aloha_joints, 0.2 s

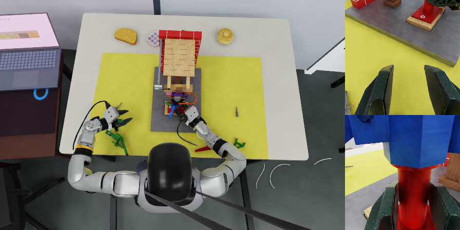R joints -36 -43 60 10 50 -28 -3, 342 -27 65, 73 68 1, 68 -73 0, 28. L joints -14 72 -15 5 -51 1 -53, 286 181 78, 46 -78 -43, -86 -51 1, 34. Camera -5 0 1024, 30 -1 -96, 0 -100 1
[-0.241, 1.254, -0.261, 0.084, -0.887, 0.020, -0.921, 0.42, -0.621, -0.756, 1.046, 0.168, 0.870, -0.482, -0.054, 0.35]

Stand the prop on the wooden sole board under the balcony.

[-0.241, 1.254, -0.261, 0.084, -0.887, 0.020, -0.921, 0.41, -0.621, -0.756, 1.045, 0.171, 0.870, -0.484, -0.049, 0.00]
